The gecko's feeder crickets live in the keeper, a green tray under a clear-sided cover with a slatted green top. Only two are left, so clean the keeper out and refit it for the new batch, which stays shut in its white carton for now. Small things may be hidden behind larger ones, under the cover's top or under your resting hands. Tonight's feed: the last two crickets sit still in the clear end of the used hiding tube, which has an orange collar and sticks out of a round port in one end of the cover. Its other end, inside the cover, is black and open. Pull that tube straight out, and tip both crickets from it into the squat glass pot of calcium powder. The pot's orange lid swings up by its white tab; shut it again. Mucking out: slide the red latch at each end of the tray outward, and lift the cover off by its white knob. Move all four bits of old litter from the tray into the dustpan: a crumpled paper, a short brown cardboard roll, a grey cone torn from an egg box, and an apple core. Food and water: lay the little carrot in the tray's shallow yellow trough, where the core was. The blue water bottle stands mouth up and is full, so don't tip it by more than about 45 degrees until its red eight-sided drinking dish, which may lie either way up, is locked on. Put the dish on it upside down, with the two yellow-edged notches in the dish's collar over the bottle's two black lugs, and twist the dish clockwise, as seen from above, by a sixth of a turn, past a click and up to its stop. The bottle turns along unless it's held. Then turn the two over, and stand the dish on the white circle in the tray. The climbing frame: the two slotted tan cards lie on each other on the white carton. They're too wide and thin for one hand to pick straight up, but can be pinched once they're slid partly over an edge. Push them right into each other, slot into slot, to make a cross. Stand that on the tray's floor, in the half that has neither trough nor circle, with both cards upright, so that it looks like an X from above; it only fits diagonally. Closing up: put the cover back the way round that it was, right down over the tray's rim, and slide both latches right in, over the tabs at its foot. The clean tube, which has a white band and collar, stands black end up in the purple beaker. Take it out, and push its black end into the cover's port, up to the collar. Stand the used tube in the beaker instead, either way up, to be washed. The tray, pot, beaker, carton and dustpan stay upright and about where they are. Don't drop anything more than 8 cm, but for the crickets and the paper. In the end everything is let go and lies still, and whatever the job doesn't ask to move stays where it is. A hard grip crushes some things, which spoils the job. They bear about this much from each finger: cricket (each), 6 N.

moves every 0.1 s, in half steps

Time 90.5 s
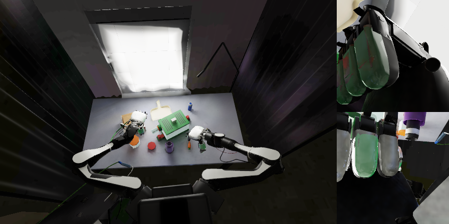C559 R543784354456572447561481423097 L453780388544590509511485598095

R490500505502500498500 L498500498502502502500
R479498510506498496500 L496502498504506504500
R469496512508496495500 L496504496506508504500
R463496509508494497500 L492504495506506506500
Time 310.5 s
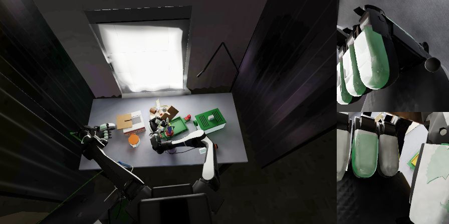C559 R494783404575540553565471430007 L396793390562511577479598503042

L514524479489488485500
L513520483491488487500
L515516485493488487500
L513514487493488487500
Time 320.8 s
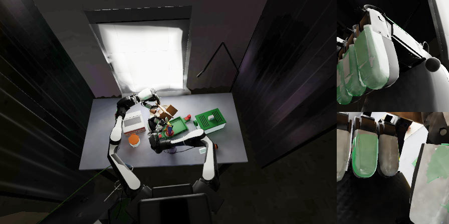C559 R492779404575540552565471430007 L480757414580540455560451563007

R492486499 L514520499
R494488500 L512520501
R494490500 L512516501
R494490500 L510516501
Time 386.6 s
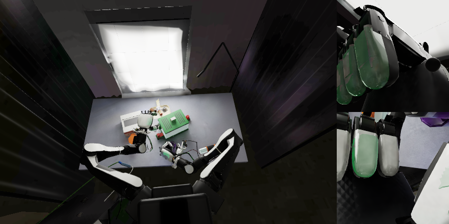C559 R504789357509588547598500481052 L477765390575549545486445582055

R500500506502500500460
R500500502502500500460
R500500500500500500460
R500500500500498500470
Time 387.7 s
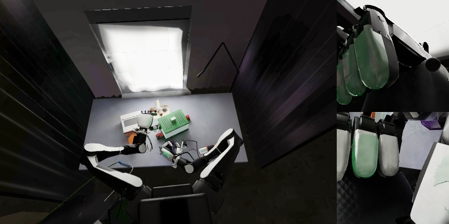C559 R504789358509587548598500481033 L477765390575549545486445582055

R500476498
R500476498
R498470500
R498468500
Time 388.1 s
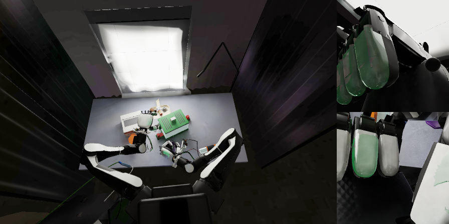C559 R504785357510588547598500481033 L477765390575549545486445582055

R498474502
R500472502
R500470500
R500472500
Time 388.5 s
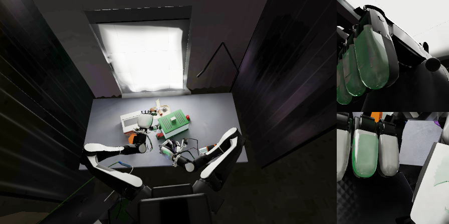C559 R504781357509588547598500481033 L477765390575549545486445582055

R500472502
R500470502
R500464504
R498466502
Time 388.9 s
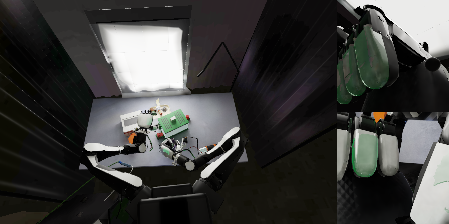C559 R504777357510588547598500481033 L477765390575549545486445582055

R500464504
R500464502
R500462502
R500466502
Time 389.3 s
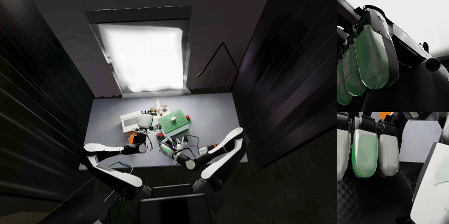C559 R504770357510588547598500481033 L477765390575549545486445582055

R498466502
R498464504500500504490
R498462504
R500464506
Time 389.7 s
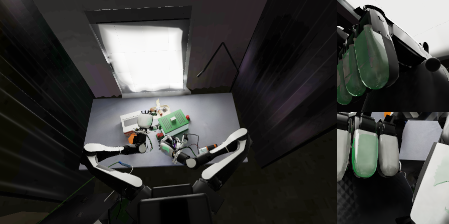C559 R504765358509588546598500481033 L477765390575549545486445582055

R501468514501506508490
R500472522499508512490
R500474526497508514490
R502474530497508514490
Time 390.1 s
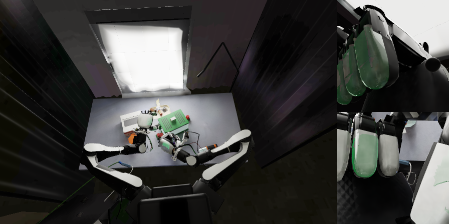C559 R503761360503590543597507477033 L477765390575549545486445582055

R502478526499508510490
R504482530499508510490
R504484530499508514490
R507480535499508514490
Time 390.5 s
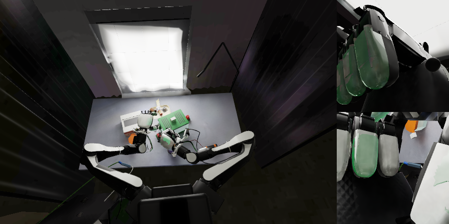C559 R503758364498592540595515472033 L477765390575549545486445582055

R507480535499510514490
R508482531499508512490
R508488531499508512490
R509490533499508512490
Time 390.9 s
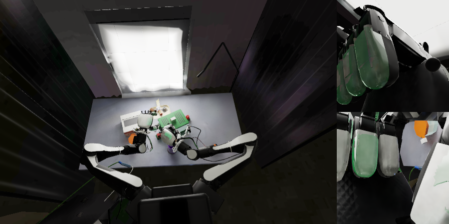C559 R504756370491592538592522467033 L477765390575549545486445582055

R511492535497510512490
R513490535497510514490
R510490531499508512490
R512492531499506510490
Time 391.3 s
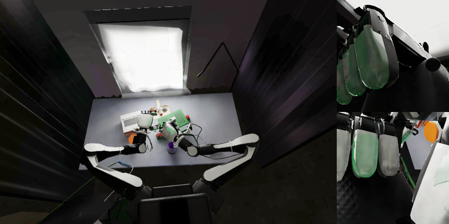C559 R506755375485592536587529461033 L477765390575549545486445582055

R512496531497508512490
R515498535499510512490
R515498537499510514490
R514498529499508510490
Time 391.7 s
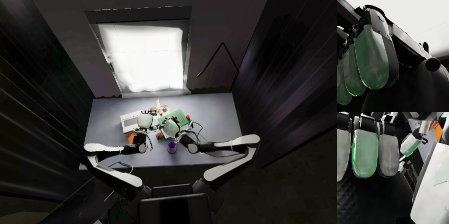C559 R507755380478592534582536456033 L477765390575549545486445582055

R516500529497508510490
R514502529497510512490
R515502533497510514490
R515504535497512514490
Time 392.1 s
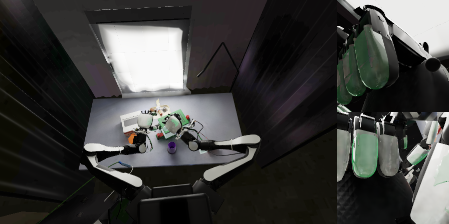C559 R509756385471590531576542450033 L477765390575549545486445582055

R512502523499508508490
R510502525497508510490
R508504527495508516490
R510506531495510518490
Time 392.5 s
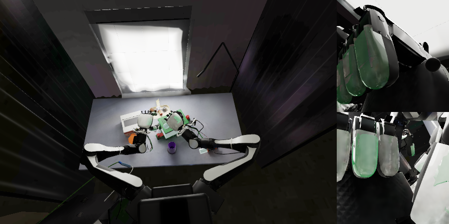C559 R511757389465589529569546445033 L477765390575549545486445582055

R512504529499510512490
R510506527497510514490
R506510527494512520490
R506510531494512520490
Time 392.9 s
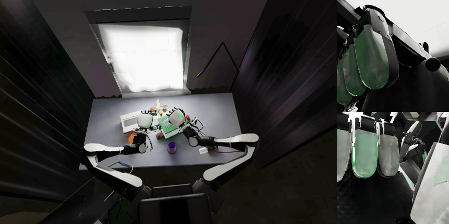C559 R512759394456585529559551438032 L477765390575549545486445582055

R506512529494514522490
R504512524492514521490
R502512520494514520490
R497512518494512522490
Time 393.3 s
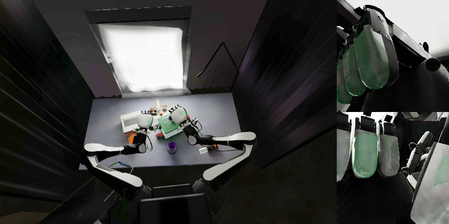C559 R513761398447580529546556431032 L477765390575549545486445582055

R493514513494512522490
R493514511492512519490
R492512505495512518490
R490510501495510516490
